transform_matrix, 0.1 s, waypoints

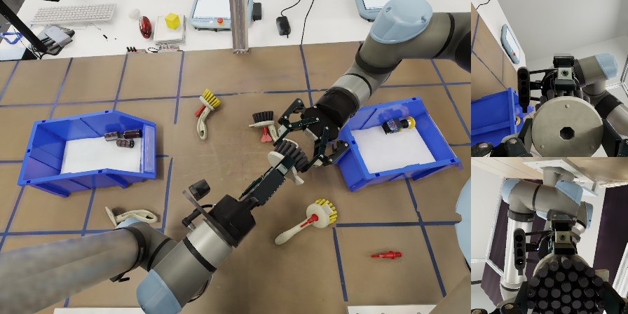R 409 -96 277, -71 71 0, -68 -68 -26, 70. L 392 -81 276, 70 -71 0, -18 -18 97, 67. Camera 227 -10 687, 41 4 -91, -2 -100 -6
right matrix: 0.187 -0.683 -0.706 0.409 0.180 -0.683 0.708 -0.096 -0.966 -0.259 -0.005 0.277; gripper: 0.070
left matrix: 0.687 -0.183 0.703 0.392 0.680 -0.178 -0.711 -0.081 0.256 0.967 0.002 0.276; gripper: 0.067

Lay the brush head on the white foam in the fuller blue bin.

right matrix: 0.188 -0.683 -0.706 0.408 0.178 -0.683 0.709 -0.096 -0.966 -0.259 -0.006 0.277; gripper: 0.030
left matrix: 0.686 -0.193 0.701 0.392 0.679 -0.177 -0.713 -0.081 0.262 0.965 0.010 0.276; gripper: 0.090
